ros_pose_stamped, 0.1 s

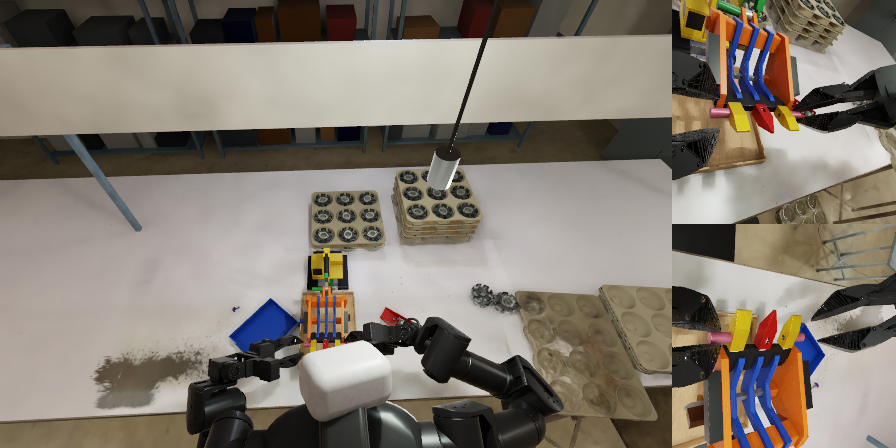R 306 -35 231, 18 69 -70, 98 -5 21, 11. L 295 110 250, 37 -70 -61, -85 0 -52, 28. Camera -57 16 1258, 64 -3 -77, -5 -100 0
right_pose: {position: {x: 0.3064, y: -0.0354, z: 0.2308}, orientation: {x: -0.640, y: -0.664, z: -0.337, w: 0.188}}
right_gripper: {position: 0.0111}
left_pose: {position: {x: 0.2951, y: 0.1095, z: 0.2505}, orientation: {x: 0.557, y: -0.703, z: 0.436, w: 0.081}}
left_gripper: {position: 0.0275}

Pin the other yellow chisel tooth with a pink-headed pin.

right_pose: {position: {x: 0.3051, y: -0.0324, z: 0.2301}, orientation: {x: -0.634, y: -0.668, z: -0.349, w: 0.174}}
right_gripper: {position: 0.0000}
left_gripper: {position: 0.0281}
